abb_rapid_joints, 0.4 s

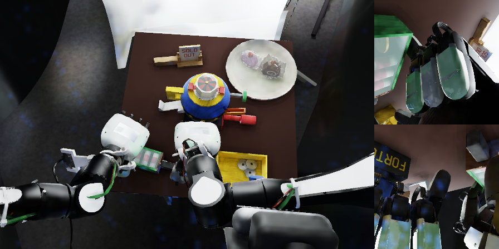R joints -18 -89 34 -74 -83 46, 298 50 70, -7 74 -67, -99 5 16, 42, tips 45 105 69, 47 39 75, 21 76 6, 35 74 -10, 48 73 -25. L joints 53 -48 29 120 51 -56, 325 180 26, -6 -25 -97, 97 -23 0, 46, tips 31 -106 74, 31 -33 77, 20 -73 13, 36 -71 1, 49 -73 -16. Camera 131 19 767, 35 3 -94, 7 -100 0
T_ROB_R: MoveAbsJ [-18.1,-89.4,34.3,-73.8,-83.2,46.4], vmax, fine, tool0;
T_ROB_R: g_MoveTo 41.7;
T_ROB_R: Set_thumb [45.0,104.7,69.3];
T_ROB_R: Set_index [47.3,38.6,74.5];
T_ROB_R: Set_middle [21.5,75.9,5.6];
T_ROB_R: Set_ring [34.7,73.5,-10.5];
T_ROB_R: Set_little [48.1,72.5,-25.0];
T_ROB_L: MoveAbsJ [53.1,-47.6,28.5,120.2,51.4,-55.6], vmax, fine, tool0;
T_ROB_L: g_MoveTo 46.4;
T_ROB_L: Set_thumb [30.7,-106.0,74.3];
T_ROB_L: Set_index [31.2,-33.2,77.4];
T_ROB_L: Set_middle [19.9,-73.1,13.4];
T_ROB_L: Set_ring [35.8,-71.5,1.3];
T_ROB_L: Set_little [49.0,-72.8,-15.8];

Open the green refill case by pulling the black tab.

T_ROB_R: MoveAbsJ [-20.8,-93.1,36.8,-76.3,-85.2,47.9], vmax, fine, tool0;
T_ROB_R: g_MoveTo 40.1;
T_ROB_R: Set_thumb [45.1,104.0,69.2];
T_ROB_R: Set_index [47.3,39.3,74.3];
T_ROB_L: MoveAbsJ [53.1,-47.8,28.7,119.9,50.9,-55.3], vmax, fine, tool0;
T_ROB_L: g_MoveTo 22.6;
T_ROB_L: Set_thumb [30.7,-105.9,74.3];
